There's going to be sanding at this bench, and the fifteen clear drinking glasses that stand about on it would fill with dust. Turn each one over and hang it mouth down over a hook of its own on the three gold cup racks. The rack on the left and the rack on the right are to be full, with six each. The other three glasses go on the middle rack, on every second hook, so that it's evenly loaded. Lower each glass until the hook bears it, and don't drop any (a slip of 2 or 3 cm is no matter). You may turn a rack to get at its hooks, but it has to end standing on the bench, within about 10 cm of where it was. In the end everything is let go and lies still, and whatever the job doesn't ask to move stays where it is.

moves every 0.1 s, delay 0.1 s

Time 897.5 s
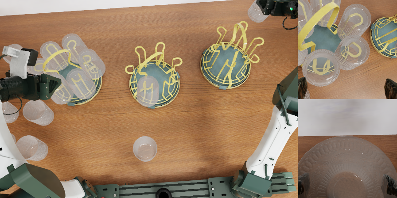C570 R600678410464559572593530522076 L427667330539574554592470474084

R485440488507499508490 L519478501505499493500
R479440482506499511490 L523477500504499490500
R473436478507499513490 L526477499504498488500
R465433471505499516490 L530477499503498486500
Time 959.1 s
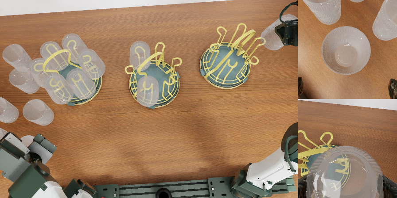C570 R601660368478573565597506525068 L409693279454581536561499579093

hold
hold
R499505500 L498505502
R497509501 L495508504
R496512500500500499490 L492510505501500501500
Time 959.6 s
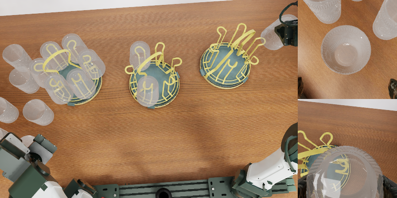C570 R601661369478572566597506525068 L409694279454581536561499579093

R495513501 L491510506
R494512501 L492511506
R494512502 L493511507
R493512503 L493512507
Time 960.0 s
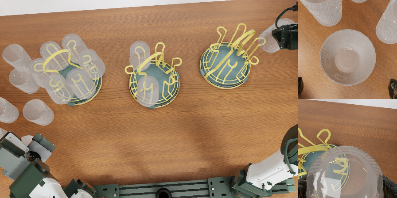C570 R601665369479572566597505525068 L406698280453581536560500580093

R492513503 L493512507
R491520505 L493512507
R490526506499502500490 L493512507
R490532507498502498490 L493512507
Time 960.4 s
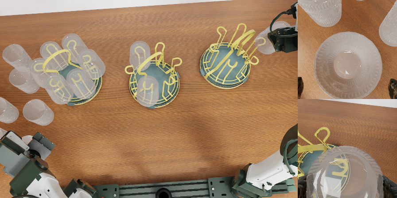C570 R600670370478571567596505526068 L404702282454581535560500580093

R490536506495502497490 L492512508
R493534507493502495490 L493512507
R495531508493502494490 L495510506
R498532508492502494490 L496508505
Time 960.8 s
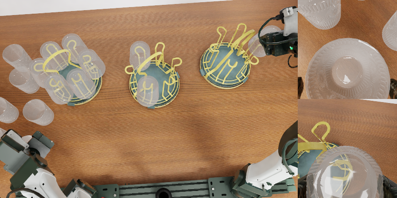C570 R597677372481572567597502526068 L401707284454581535560500580093

R499532506492502496490 L497504504
R500533505491502497490 L497503504
R501531505492502497490 L497503504
R500530505493501497490 L497504504
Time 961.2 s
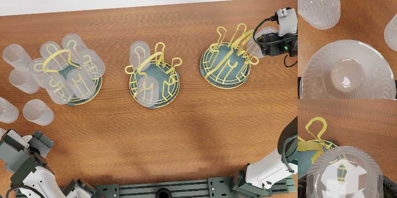C570 R597681373484574565597499525068 L400709285454581535560500580093

R499529505493501497490 L497504504
R499529505493501497490 L497503504
R499529505492501497490 L497503504
R499529504492501497490 L497503504
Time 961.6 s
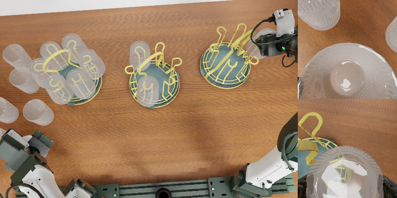C570 R597684374486576564597497525068 L399710285454581535560500580093

R499525504493501498490 L498502503
R499521503495501498490 L499500503
R499518503495500498490 L499499503
R499518503495500498490 L499499503
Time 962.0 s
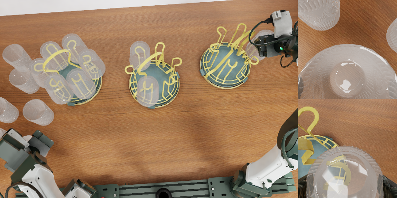C570 R597687374487577562597497524068 L399711285454582535560500580093

R498518502495500499490 L499499503
R499518502495500499490 L499499502
R499515502496500499490
R500508502
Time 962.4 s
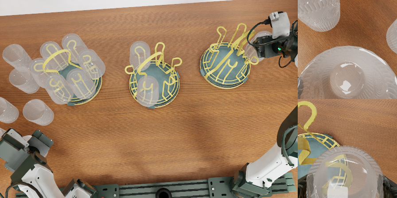C570 R597690374487579560597497524068 L399711285454581535560500580093

R500503501
R500502501
R500502501499500499526 L500499501501501500460
R500502501499500499526 L500499501501501500460
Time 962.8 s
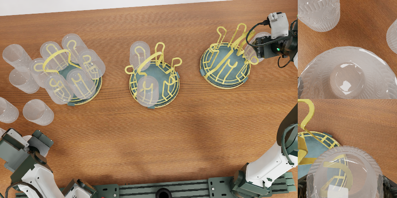C570 R597690374488579559597497524069 L399711286454581535561500580085

R500502501499500500521 L501500501500500500460
L501500501500500500460
R502497500 L500500501500500500460
R501497500
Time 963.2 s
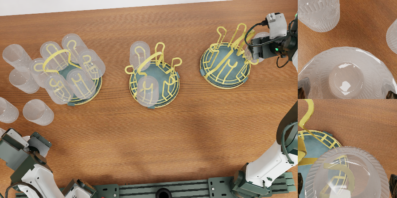C570 R596692375488580558597497525092 L399711286454581536561500579077

R502486495 L501485500
R502475490501500501500 L501471500
R498461485503500502500 L503451503502501499490
R492448481505500504500 L501432511506502500490
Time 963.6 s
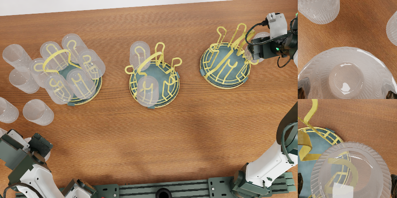C570 R596691372487583555597499525092 L402709283459585532561500579077

R486444482506501508500 L505429520511503499490
R482447485507502511500 L513438525513504497490
R478457485505502514500 L522450525513505493490
R483471488503502512500 L517463520511503495490
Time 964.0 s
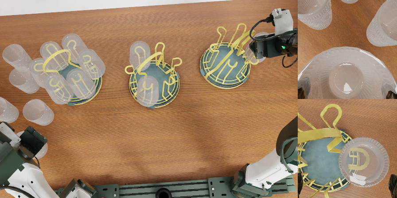C570 R592679367482581555597505525092 L405693286465587536563493577077

R481472489503502513500 L519464521512503494490
R477471488503503515500 L525465522512504491490
R475469486503503516500 L529464524513505489490
R473467485503503517500 L531462527514506488490
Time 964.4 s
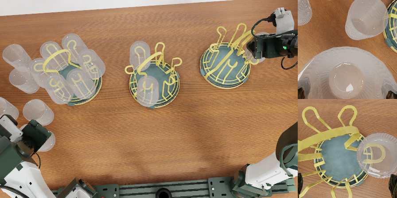C570 R587675363474580554596516523092 L413686291476587543566482573077

R469470483502502519500 L534464527514506486490
R471474485501502517500 L531469524513505486490
R469476484500502519500 L533470524513506485490
R467479482499502520500 L536469524513507483490
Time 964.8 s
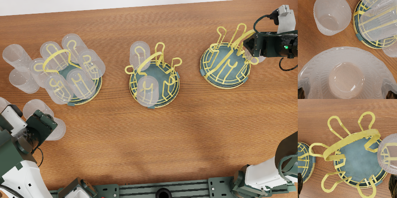C570 R581668360464575556593530520092 L422679298490584553567467567077

R471482483499501518500 L532471522512506485490
R470484480498501520500 L534470522512506484490
R468486479497501522500 L537469522512507482490
R472489481497501519500 L532471519511506484490
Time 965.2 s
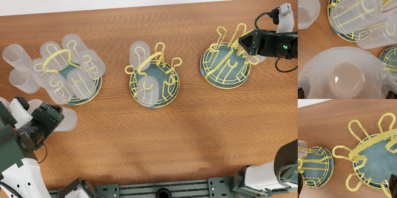C570 R573662357453568556587546517092 L432674305508579560564450558077

R470486482498501520500 L534469520512506483490
R469484482498501521500 L537467522513507482490
R473487482497501518500 L532469520512507484490
R472486481497501519500 L534469519512507482490
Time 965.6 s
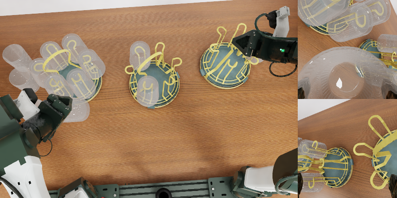C570 R565658354443561556579560515092 L441670310523572566559436549077

R470486481497501521500 L538467520512508481490
R474489482497501518500 L534471516510507483490
R473488481496501520500 L537473514509508481490
R471487480495501521500 L539472516509508480490
